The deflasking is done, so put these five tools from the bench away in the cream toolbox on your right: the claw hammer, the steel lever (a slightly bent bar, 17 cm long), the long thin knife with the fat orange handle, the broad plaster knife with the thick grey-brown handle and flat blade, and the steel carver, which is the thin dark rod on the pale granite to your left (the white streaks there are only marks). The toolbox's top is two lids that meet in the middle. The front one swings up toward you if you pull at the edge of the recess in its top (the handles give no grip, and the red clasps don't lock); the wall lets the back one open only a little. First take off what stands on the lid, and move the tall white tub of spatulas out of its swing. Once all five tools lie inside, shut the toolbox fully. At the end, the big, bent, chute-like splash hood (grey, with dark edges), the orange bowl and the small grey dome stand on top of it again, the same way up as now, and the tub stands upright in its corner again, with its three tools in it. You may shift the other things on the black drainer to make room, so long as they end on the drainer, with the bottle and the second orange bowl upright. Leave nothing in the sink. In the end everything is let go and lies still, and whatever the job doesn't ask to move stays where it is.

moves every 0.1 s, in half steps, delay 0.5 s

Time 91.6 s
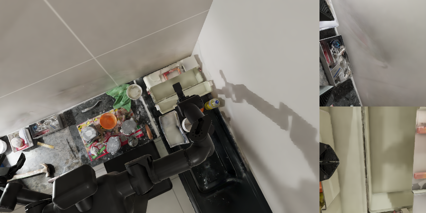C582 R544839314515594530591475534000e545712243 L287802230496558581600500505104e363796152

hold
hold
hold
R489476500
R479452498
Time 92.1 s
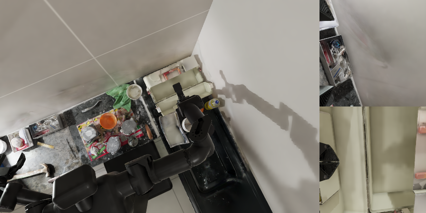C582 R544839314515594530590475534000e545710243 L287802230496558581600500505104e363796152

R473440493502498501514
R466442484501498503506
R460460465498498504508
R455474456500498504500
R458484455498500504500
R457492452498500506510
R452496453500498506509
R451498446498500506507
